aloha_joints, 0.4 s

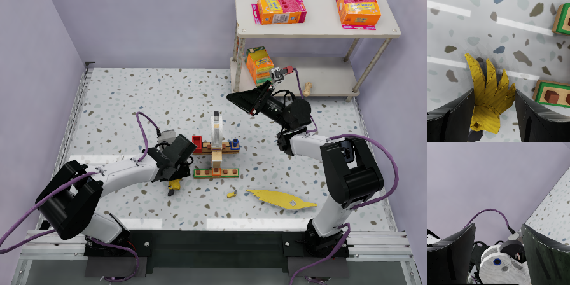R joints 19 99 48 74 -41 74, 368 -40 284, 46 84 28, 56 -3 -83, 58. L joints -43 84 42 -26 -22 -51, 236 141 34, 51 4 -86, 21 -97 7, 51. Camera -170 15 961, 49 0 -87, 0 -100 1
[-0.743, 1.466, 0.738, -0.462, -0.389, -0.898, 0.59, 0.332, 1.732, 0.831, 1.287, -0.720, 1.295, 0.67]

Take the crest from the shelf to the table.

[-0.750, 1.498, 0.705, -0.476, -0.420, -0.885, 0.12, 0.332, 1.732, 0.831, 1.287, -0.720, 1.295, 0.68]
